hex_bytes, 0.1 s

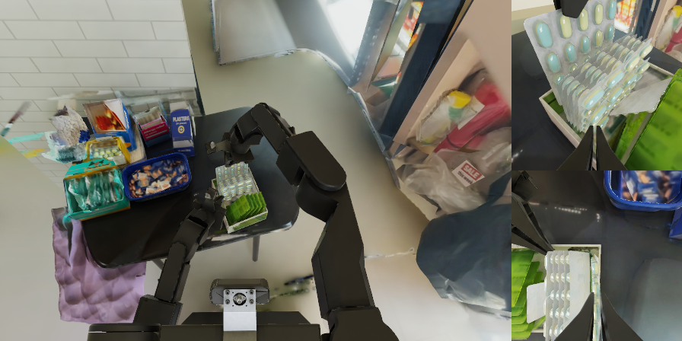R -67 1013 529, -39 90 -17, -35 2 94, 5. L -89 1085 441, 42 46 78, 88 0 -47, 3. Camera 1155, 2 89 45, 100 -2 0

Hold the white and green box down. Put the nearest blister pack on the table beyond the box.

84E80C74A800800800FB4800800800800800800F8D
